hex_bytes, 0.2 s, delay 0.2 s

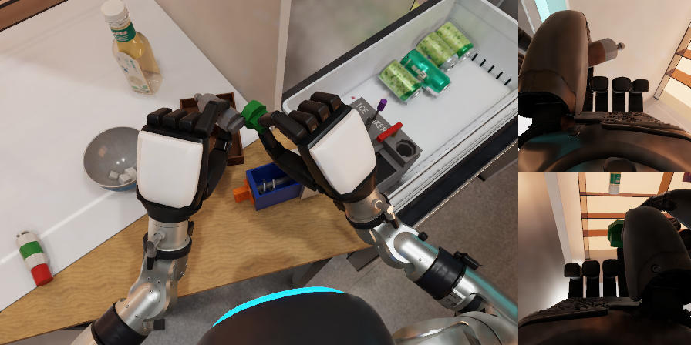R 5 419 257, -97 5 25, -3 -100 5, 11, tips -62 87 181, -67 116 186, -56 85 122, -74 95 117, -93 101 109. L -48 422 277, 54 7 84, 3 99 -11, 29, tips -25 -71 196, -26 -122 201, -29 -83 134, -49 -88 131, -70 -93 128. Camera 630, 0 91 41, 100 0 0

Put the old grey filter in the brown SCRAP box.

8038057FF804806803FFF8008008008008008008008008008008008008008008007FD7F9804800800800DBE800800800800800800800800800800800800800800800
